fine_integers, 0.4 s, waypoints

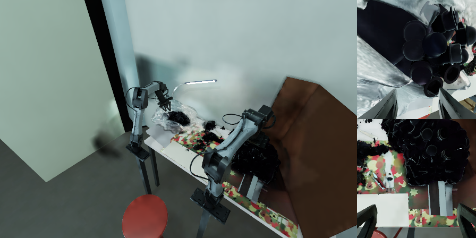R 279 -351 326, 49 1 -87, 1 -100 -1, 98. L 393 342 174, 14 -41 -90, 7 -90 42, 50. Camera -382 -388 881, 63 49 -61, 62 -79 0
27878,-35064,32581,-30249,-69,-7993,9820,39311,34157,17449,27034,1416,1641,4998

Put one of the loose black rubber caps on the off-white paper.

27878,-35064,32582,-30249,-69,-7993,9820,39557,31534,13537,26776,1489,1333,4884
